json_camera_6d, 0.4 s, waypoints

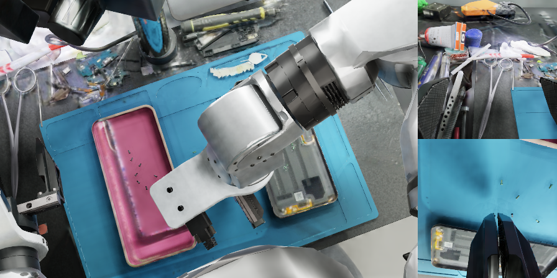R 30 40 727, 0 19 98, -52 -84 16, 1. L -211 20 670, -27 -81 52, 95 -31 2, 82. Camera 745, 0 -19 -98
{"right": {"position": [0.030, 0.040, 0.727], "rotation": [-0.857, 0.506, -0.098, -0.515, -0.842, 0.162], "gripper": 0.001}, "left": {"position": [-0.211, 0.020, 0.670], "rotation": [-0.140, -0.503, -0.853, 0.951, -0.307, 0.025], "gripper": 0.082}}

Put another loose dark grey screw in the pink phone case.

{"right": {"position": [0.004, 0.041, 0.718], "rotation": [-0.857, 0.495, -0.142, -0.513, -0.843, 0.162], "gripper": 0.000}, "left": {"position": [-0.211, 0.020, 0.670], "rotation": [-0.140, -0.503, -0.853, 0.951, -0.307, 0.024], "gripper": 0.082}}
